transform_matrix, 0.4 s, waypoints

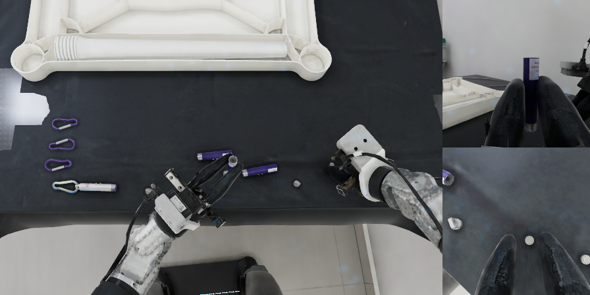R 283 -244 25, 47 34 -81, 58 -82 -1, 18. L 276 -49 133, 54 -76 36, -82 -58 1, 11. Camera 149 -8 719, 26 -5 -96, -11 -99 3
right matrix: 0.668 0.576 0.471 0.283 0.465 -0.817 0.340 -0.244 0.581 -0.008 -0.814 0.025; gripper: 0.018
left matrix: -0.200 -0.815 0.543 0.276 0.297 -0.579 -0.759 -0.049 0.934 0.010 0.358 0.133; gripper: 0.011

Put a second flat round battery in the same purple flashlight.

right matrix: 0.673 0.574 0.466 0.283 0.466 -0.819 0.336 -0.247 0.574 -0.009 -0.819 0.015; gripper: 0.019
left matrix: -0.199 -0.815 0.544 0.276 0.298 -0.579 -0.759 -0.049 0.934 0.011 0.358 0.134; gripper: 0.000
